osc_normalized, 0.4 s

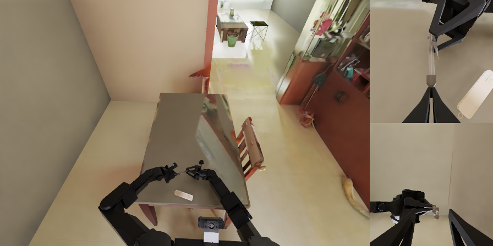R 532 105 105, 15 99 2, 2 2 -100, 45. L 494 189 111, 35 -62 -70, -87 -49 0, 3. Camera -79 79 1222, 70 5 -71, 6 -100 -1

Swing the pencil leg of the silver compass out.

[-0.002, 0.003, -0.003, 0.000, 0.000, 0.000, 0.07, 0.000, 0.000, 0.000, 0.000, 0.000, 0.000, 1.00]
